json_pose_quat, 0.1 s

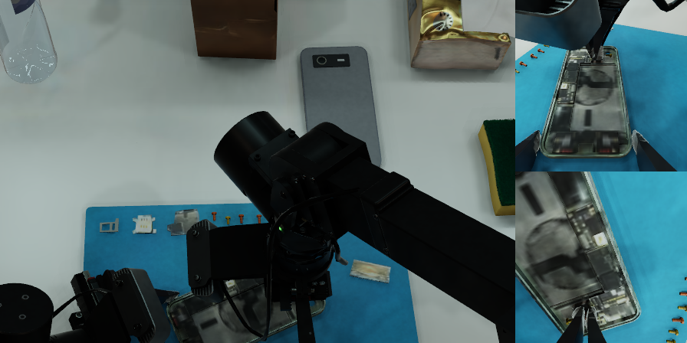R 319 -55 23, 1 1 -100, 100 5 1, 4. L 275 52 12, 38 -83 -41, -91 -41 0, 73. Camera 3 0 860, 47 -2 -88, -1 -100 2
{"right": {"position": [0.319, -0.055, 0.023], "rotation": [0.000, 0.690, 0.724, 0.006], "gripper": 0.004}, "left": {"position": [0.275, 0.052, 0.012], "rotation": [0.293, 0.706, -0.455, 0.457], "gripper": 0.073}}

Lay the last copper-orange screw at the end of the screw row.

{"right": {"position": [0.318, -0.056, 0.033], "rotation": [0.001, 0.691, 0.723, 0.001], "gripper": 0.000}, "left": {"position": [0.275, 0.052, 0.013], "rotation": [0.294, 0.706, -0.455, 0.456], "gripper": 0.061}}
